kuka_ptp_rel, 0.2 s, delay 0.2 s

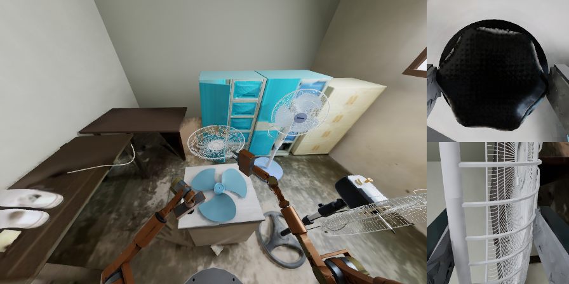R joints 129 -94 -81 -74 68 29 21, 770 -140 869, 80 58 -14, -10 -9 -99, 30. L joints 50 114 -66 -88 -159 -110 106, 484 137 715, 20 16 -97, 58 -81 -2, 46. Base. Camera 207 -1 1459, 76 0 -65, 0 -100 0

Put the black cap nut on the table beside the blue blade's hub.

R: GRIP(19.8)
L: PTP_REL {A1 -5.78, A2 0.70, A3 -1.38, A4 7.85, A5 -2.27, A6 4.23, A7 0.93}
L: GRIP(0.6)
SET_base({forward 0.0, left 0.0, turn_left -0.06})
